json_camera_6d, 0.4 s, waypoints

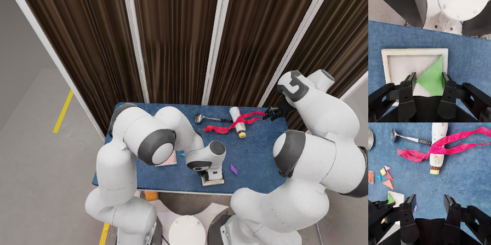R 444 -21 1042, -37 50 78, 91 2 42, 50. L 132 290 1117, -3 56 83, -99 8 -9, 45. Camera 1111, 2 -56 -83
{"right": {"position": [0.444, -0.021, 1.042], "rotation": [-0.196, -0.863, 0.465, 0.909, 0.017, 0.416], "gripper": 0.050}, "left": {"position": [0.132, 0.290, 1.117], "rotation": [0.116, 0.824, -0.554, -0.993, 0.081, -0.088], "gripper": 0.045}}

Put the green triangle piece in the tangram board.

{"right": {"position": [0.443, -0.021, 1.042], "rotation": [-0.197, -0.863, 0.465, 0.909, 0.017, 0.416], "gripper": 0.050}, "left": {"position": [0.132, 0.290, 1.117], "rotation": [0.128, 0.823, -0.553, -0.991, 0.091, -0.094], "gripper": 0.060}}
